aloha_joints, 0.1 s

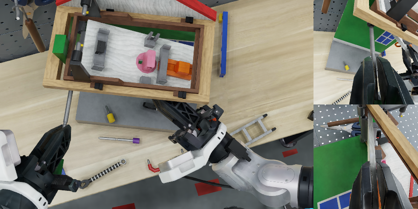R joints -36 -31 66 3 -41 18 -48, 284 16 210, 75 59 30, -12 -33 94, 7. L joints -4 42 33 -36 -93 63 9, 256 154 239, 74 -53 -42, -30 -81 50, 6. Camera 116 59 791, 26 -6 -96, -24 -97 0
[-0.077, 0.736, 0.572, -0.631, -1.623, 1.105, 0.164, 0.07, -0.635, -0.544, 1.149, 0.046, -0.715, 0.312, -0.830, 0.08]

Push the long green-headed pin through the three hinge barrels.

[-0.077, 0.736, 0.572, -0.631, -1.623, 1.105, 0.164, 0.00, -0.651, -0.514, 1.154, 0.067, -0.720, 0.323, -0.821, 0.00]
